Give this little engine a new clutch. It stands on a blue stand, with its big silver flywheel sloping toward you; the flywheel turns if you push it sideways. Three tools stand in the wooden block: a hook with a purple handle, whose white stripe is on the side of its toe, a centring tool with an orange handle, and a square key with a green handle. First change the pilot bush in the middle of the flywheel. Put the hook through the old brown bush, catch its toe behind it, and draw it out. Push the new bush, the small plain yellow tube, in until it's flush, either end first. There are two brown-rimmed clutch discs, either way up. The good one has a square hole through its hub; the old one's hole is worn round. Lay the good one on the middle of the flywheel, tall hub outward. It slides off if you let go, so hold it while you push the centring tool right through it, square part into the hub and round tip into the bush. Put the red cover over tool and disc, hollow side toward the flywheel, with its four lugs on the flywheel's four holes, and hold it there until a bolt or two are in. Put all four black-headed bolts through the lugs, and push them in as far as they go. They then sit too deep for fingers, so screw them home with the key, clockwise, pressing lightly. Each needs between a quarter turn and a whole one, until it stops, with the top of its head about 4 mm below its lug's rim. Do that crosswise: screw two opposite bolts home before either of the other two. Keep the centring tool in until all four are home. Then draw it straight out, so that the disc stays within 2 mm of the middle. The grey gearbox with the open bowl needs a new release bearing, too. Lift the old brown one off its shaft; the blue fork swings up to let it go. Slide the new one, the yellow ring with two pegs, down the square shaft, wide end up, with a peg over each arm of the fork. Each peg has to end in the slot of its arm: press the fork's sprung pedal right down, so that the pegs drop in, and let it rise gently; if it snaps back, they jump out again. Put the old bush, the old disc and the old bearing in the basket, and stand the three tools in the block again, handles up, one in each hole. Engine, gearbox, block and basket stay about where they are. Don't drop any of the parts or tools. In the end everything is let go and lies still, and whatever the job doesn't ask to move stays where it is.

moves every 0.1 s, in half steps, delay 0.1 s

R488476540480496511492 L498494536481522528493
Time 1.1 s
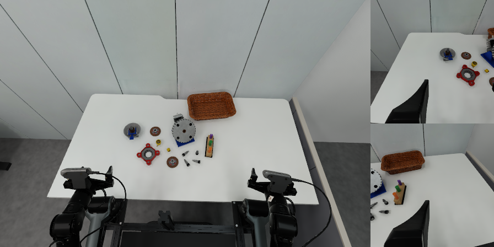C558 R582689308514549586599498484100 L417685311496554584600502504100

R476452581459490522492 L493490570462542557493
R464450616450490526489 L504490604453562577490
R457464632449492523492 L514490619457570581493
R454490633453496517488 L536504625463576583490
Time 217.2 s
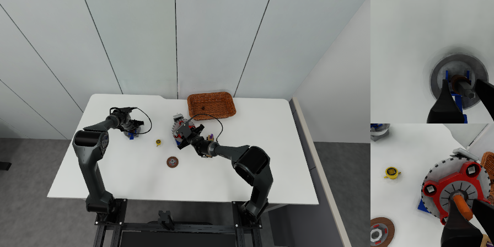C558 R505729373470569565572471564031 L426745389497597524599499517045

R498500499500500500469
R500500500500500500484
R500500500500500500484
R500500500500500500484
R498498499498500496490
R495496497494502494490
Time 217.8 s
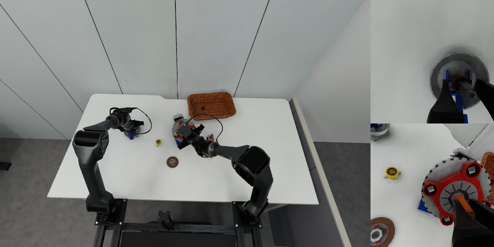C558 R505729373470570565571471564016 L425745389497597524599499517045

R499492495496502495490
R502488492
R504486489
R505482484
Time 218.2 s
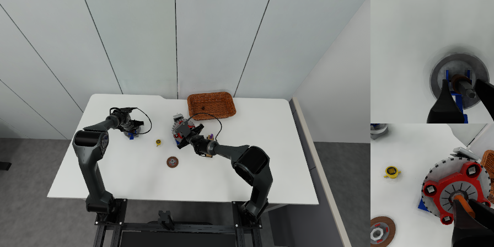C558 R504728373472572564572472564016 L425745389497597524599499517045

R506480482
R507480481
R508476479
R510474476
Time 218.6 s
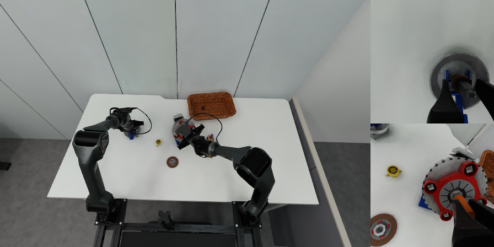C558 R505726371472572564572472563016 L425745389497597524599499517045

R511472474
R512472472
R511474474
R510476476
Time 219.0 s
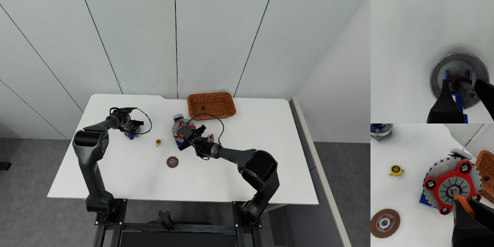C558 R506722367472571564572472563016 L425745389497597524599499517045

R507484483
R507492488
R507496492
R507496492
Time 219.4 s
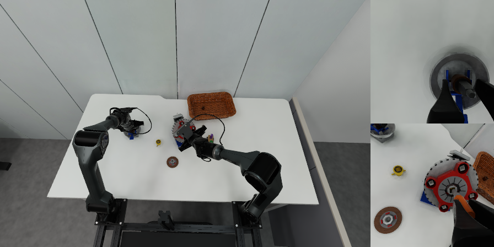C558 R507721366472571564572471563016 L425745389497597524599499517045

R506496494
R506496494
R503496495
R502498497
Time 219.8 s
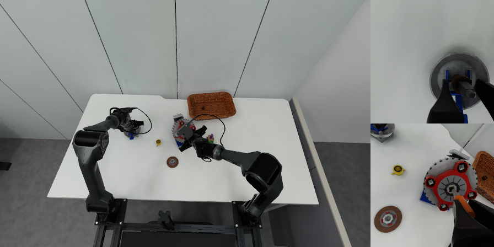C558 R507720366472571564572471563016 L425745389497597524599499517045

hold
hold
hold
hold
L500500500500500500460
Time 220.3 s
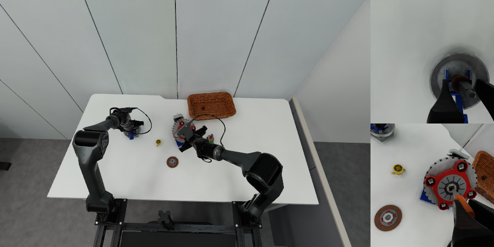C558 R507720365472571564572471563016 L425745389497597524599499517045

L502500501500500500460
L500500500500500500470
L500500500500500500473
L500500500500500500473
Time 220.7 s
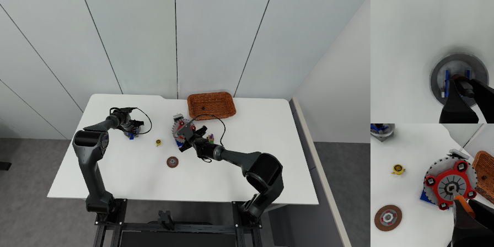C558 R507720365472571564572471563016 L426745389497597524599499517028

L500500500500500500473
R518494490487512502490 L501488498
R538490478475524504490 L503478499
R559500474458544505490 L503470499
R571510477445560507490 L503462499
R579518479438568507490 L500442500
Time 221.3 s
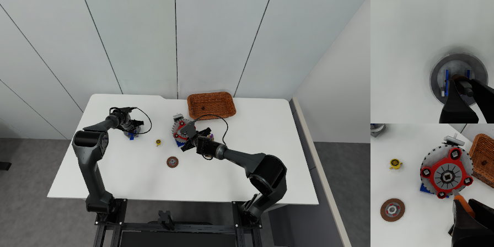C558 R515719361483582554584483552016 L425743389497597523599499517028

R580520478435570508490 L502424501
R577526476432568509490 L502414501
R575530475432568509490 L503412499
R568532475435566508490 L509428496518532513490
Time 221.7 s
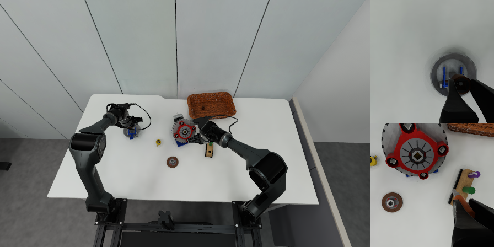C558 R528721357496597525599500516016 L425732388496597523598500518028

R563534476438564507490 L517440494537564524490
R543544486459542503490 L532450489550588534490
R526552492478520501490 L543452486554596539490
R512546500493508500490 L556452480557600541490
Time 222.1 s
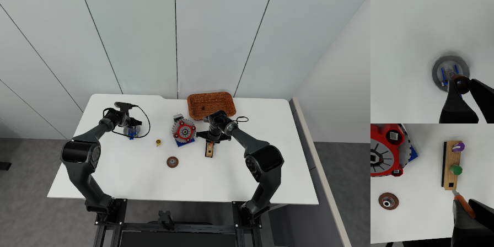C558 R536726354497600501599503489016 L428725385496590544597514480028

R503538502 L564450475559600542490
R501530505 L572450468557600545490
R501528505 L578450462555598549490
R501524505 L585452455556598551490
